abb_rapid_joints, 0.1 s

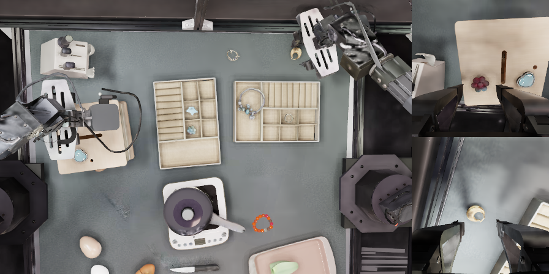R joints -59 21 11 -1 59 101, 355 -255 35, -2 -1 -100, -93 -36 2, 41. L joints 43 -11 32 1 67 36, 199 263 145, -1 1 -100, -100 -7 1, 46. Camera 211 39 868, -7 -7 -99, -1 -100 7
T_ROB_R: MoveAbsJ [-59.5,21.0,11.1,-0.9,58.7,100.6], vmax, fine, tool0;
T_ROB_R: g_MoveTo 41.4;
T_ROB_L: MoveAbsJ [42.7,-10.5,32.3,1.2,66.8,35.8], vmax, fine, tool0;
T_ROB_L: g_MoveTo 45.8;

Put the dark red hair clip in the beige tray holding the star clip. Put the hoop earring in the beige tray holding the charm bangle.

T_ROB_R: MoveAbsJ [-59.7,20.7,11.3,-1.0,58.6,101.1], vmax, fine, tool0;
T_ROB_R: g_MoveTo 42.3;
T_ROB_L: g_MoveTo 45.7;
